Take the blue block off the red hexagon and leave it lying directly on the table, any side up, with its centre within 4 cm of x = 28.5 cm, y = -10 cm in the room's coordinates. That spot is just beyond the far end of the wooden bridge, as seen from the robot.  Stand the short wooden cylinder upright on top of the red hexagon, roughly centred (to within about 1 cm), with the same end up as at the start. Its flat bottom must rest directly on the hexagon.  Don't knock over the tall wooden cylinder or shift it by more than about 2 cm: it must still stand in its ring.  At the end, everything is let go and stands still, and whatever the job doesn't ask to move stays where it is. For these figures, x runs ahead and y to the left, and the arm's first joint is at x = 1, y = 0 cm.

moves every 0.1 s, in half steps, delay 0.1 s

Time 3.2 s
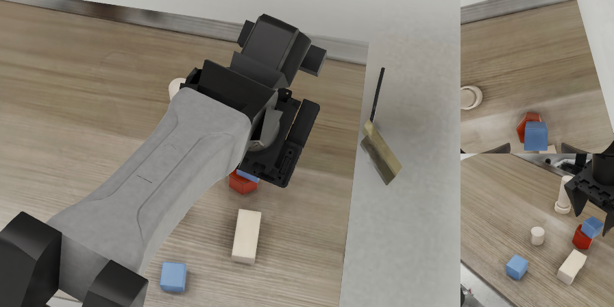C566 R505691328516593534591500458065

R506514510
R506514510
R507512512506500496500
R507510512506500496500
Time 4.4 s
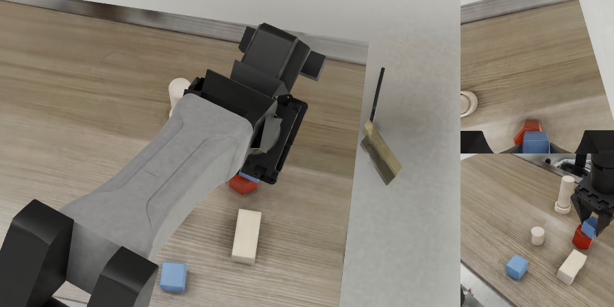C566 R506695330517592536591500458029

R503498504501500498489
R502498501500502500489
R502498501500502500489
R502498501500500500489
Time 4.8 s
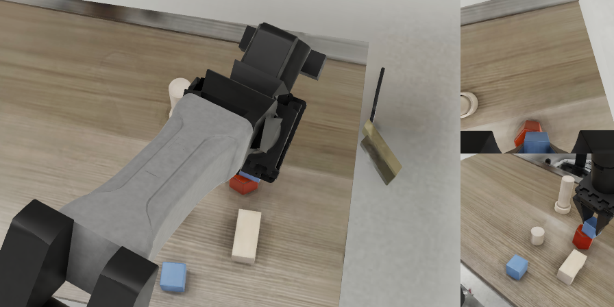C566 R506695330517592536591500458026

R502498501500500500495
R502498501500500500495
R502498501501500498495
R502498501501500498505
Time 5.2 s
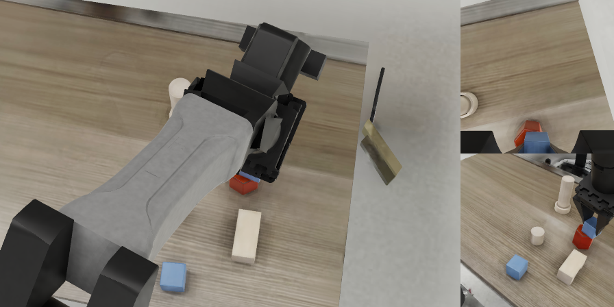C566 R506695330517592536591500458026

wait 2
R507466512508500497500
R514432522515500492500
R526426506514510494500
R537426487512520493500
R549452462509532495500
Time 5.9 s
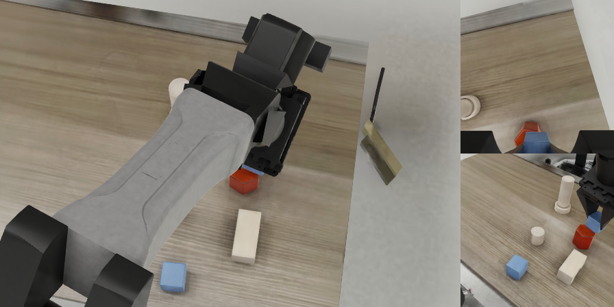C566 R510689329519591537588500453027

R556472452506538496500
R546504455504540497500
R528532460501538498500
R505550471500530500500
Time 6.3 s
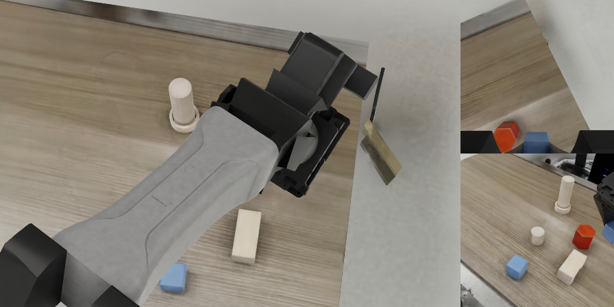C566 R517691323527590534578501437027

R496552476497524501500
R493544483497518501500
R495532487496514503500
R493530488495510502500
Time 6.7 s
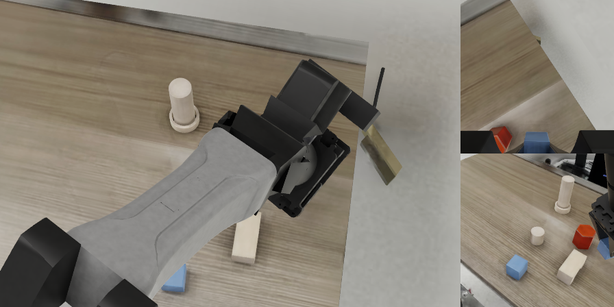C566 R516697321529590532573501431027

R494530490495506502500
R493528488495504502500
R493528488
R492524489
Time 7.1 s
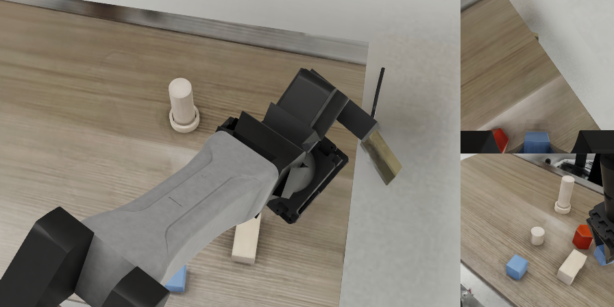C566 R516701320529591530571501430027

R494520490
R493520492
R493522492
R493518492
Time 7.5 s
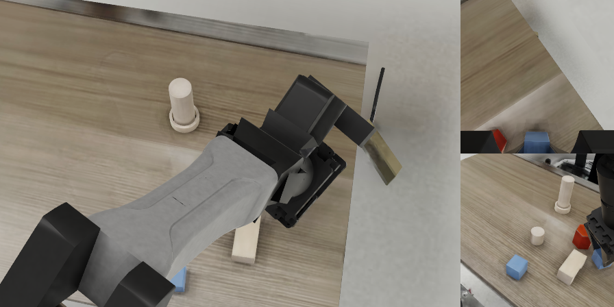C566 R516703320529591530571501429027

R493514492
R494508495
R495506496
R495506496
R494506495
R495506496
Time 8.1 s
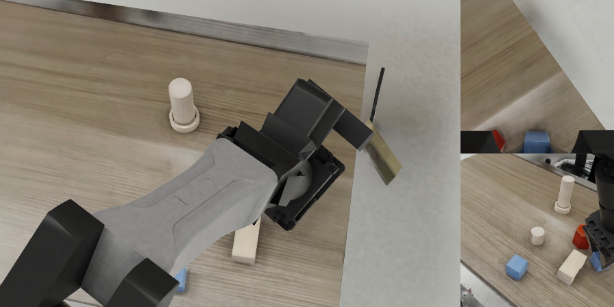C566 R516704320529591529570500429027

R496504498
hold
hold
hold
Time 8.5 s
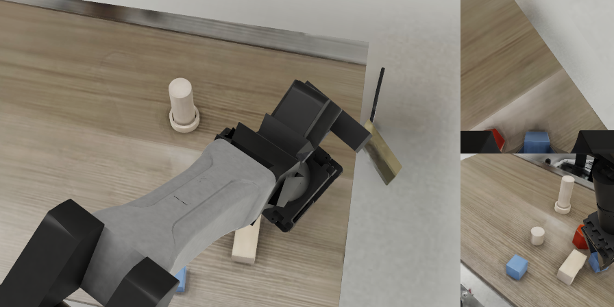C566 R515704319529591528570500429027

hold
R500500500499500502520
R500500500499500502520
R500500500500500500512
hold
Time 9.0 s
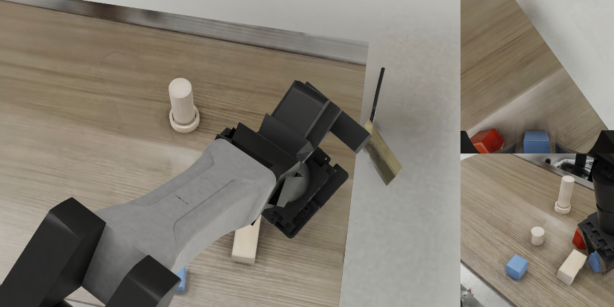C566 R515705319529592528570500429046

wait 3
R509464513507500495500
R518428527514500489500
R517402526514500489500
R517382528517500488500
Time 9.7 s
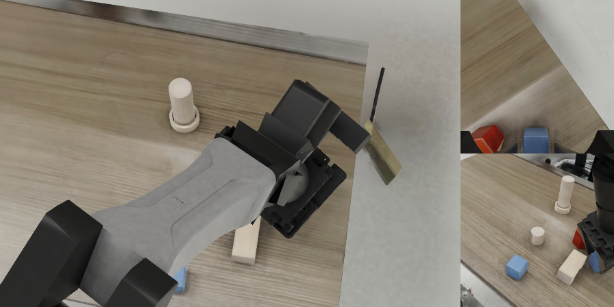C566 R515698320529591529570500429046

R490400520513500491500
R463424513510498494500
R438454510506498496507
R431470509508502497507
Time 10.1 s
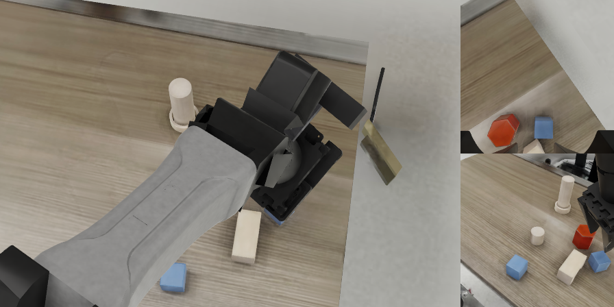C566 R508689322530590532573500432052

R425482504507506499500
R446494492502508501500
R447506486499510502500
R443510484497510501500
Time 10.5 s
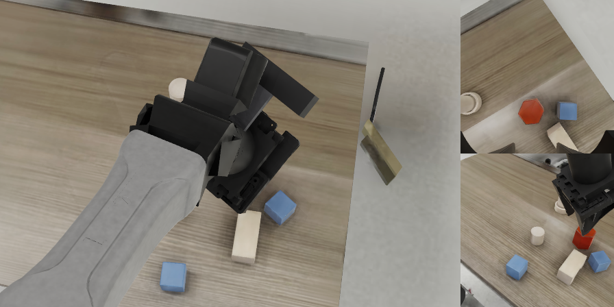C566 R497689322529590532573501432053

R435510482497508501500
R451506487500510500500
R463504489500512500508
R471504486500512500508
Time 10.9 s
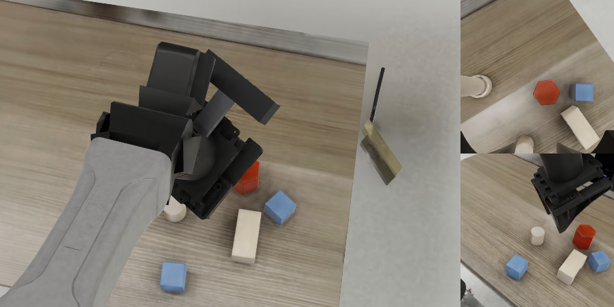C566 R488691321529591530572500431059

R473504487500510500500
R477504487500508500500
R481502489500506500500
R486502489498506499500
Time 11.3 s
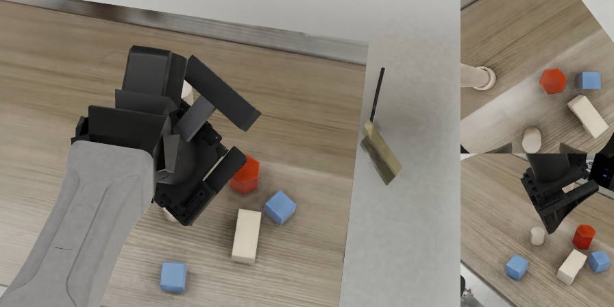C566 R484693320529591529570500429060

R492498489
R492500489
R489500490500506500500
R486502489
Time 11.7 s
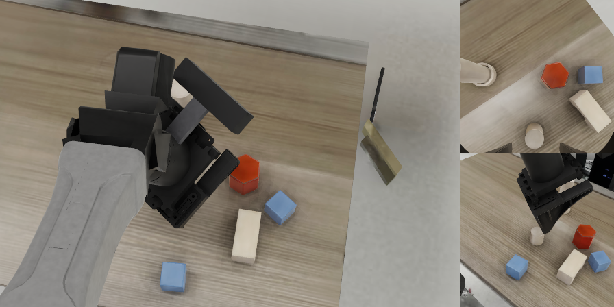C566 R482693319530591528569499428060

R492500489
R496498489
R500496491
R499496493
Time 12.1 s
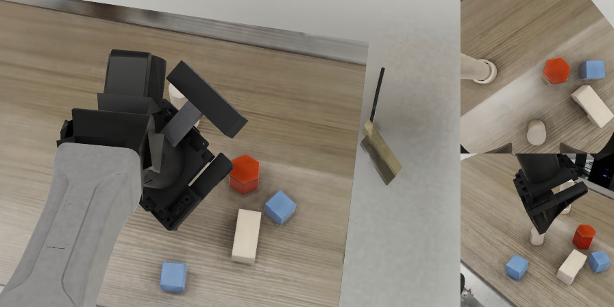C566 R481693319530592527568499427060

R501496494
R501496494
R501496494
R500498496
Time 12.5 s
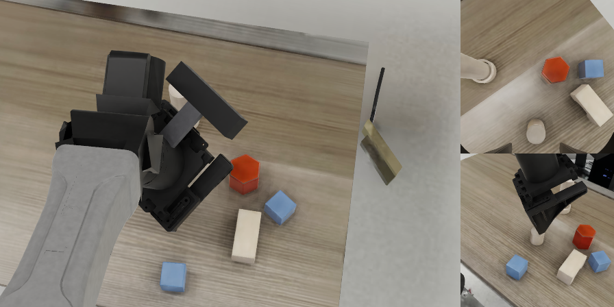C566 R481693318530591527568500427060

hold
hold
hold
R501514498498500499500
R502528496496500500500
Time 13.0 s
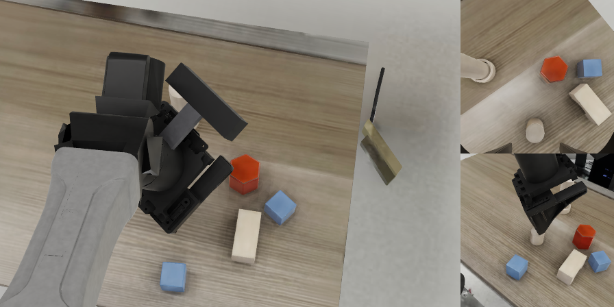C566 R481694317530592526568499427060

R504542502
R506548510
R507550508
R506544505498500499500
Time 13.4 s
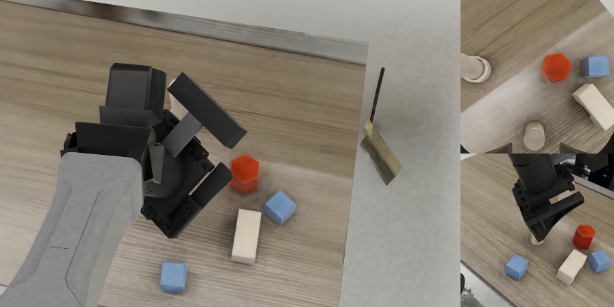C566 R481700318530591527568499426060

R505532507
R506524505
R506516505498500499495
R505512504498500499495
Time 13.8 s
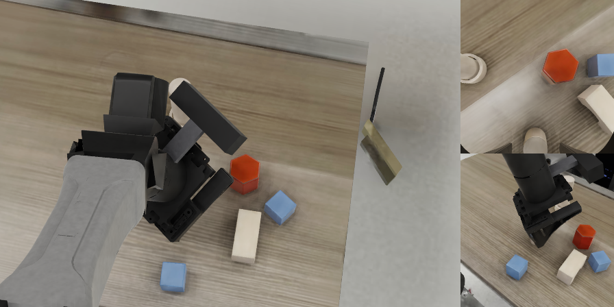C566 R481703319530591527568499426056

R505508504498500499489
R506508505500500500489
R506508505500500500489
R505508504497500501489
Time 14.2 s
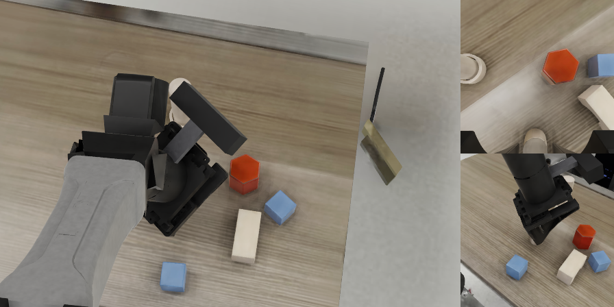C566 R481704319531591528568499426034

R504506502497498501489
R504502502500498500489
R503498504502498501489
R499498502500500500489
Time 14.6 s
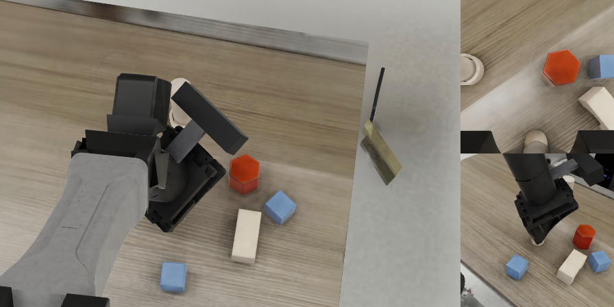C566 R482704319531591527568498427026

R499500502499500502489
R499500502502500501495
R497498501502500501495
R499470515509500500495
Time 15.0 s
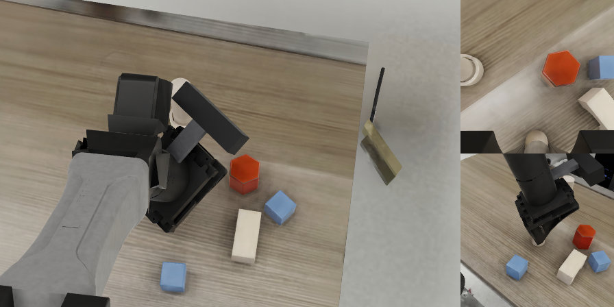C566 R482704319531591527568498427026

R501440529515500501505
R501416525513500500500
R501400525513500500500
R500424513507500499500
